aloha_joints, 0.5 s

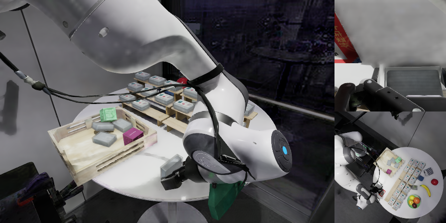R joints -39 40 3 -103 36 107 -147, 493 -201 8, -1 71 -71, -100 -1 1, 83. Camera 200 -490 453, 60 64 -49, 73 -69 -1
[-0.685, 0.691, 0.048, -1.793, 0.621, 1.875, -2.564, 0.99]

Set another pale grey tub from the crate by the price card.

[-0.399, 0.353, -0.041, -2.220, 0.374, 2.446, -2.293, 1.00]
